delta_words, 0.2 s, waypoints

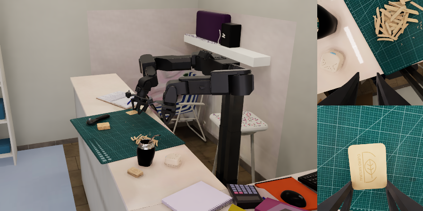R -127 701 1826, -28 94 -18, -58 -2 81, 51. L 37 618 1475, -14 99 1, 3 0 100, 28. Camera 772, 0 34 94, 100 0 0

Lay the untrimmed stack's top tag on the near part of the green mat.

R right 36 down 17 away 14 tipaway 1 tipright 1 close 4 L up 1 away 1 tipaway 0 open 1
